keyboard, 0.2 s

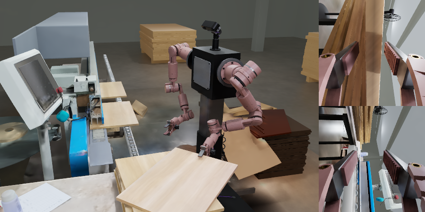R 43 857 1865, -40 -11 -91, 5 -99 9, 44. L 209 794 1367, -40 0 -92, 0 -100 0, 43. Camera 923, 0 34 94, 100 0 0

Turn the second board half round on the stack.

L> a11 f1 w4 q2
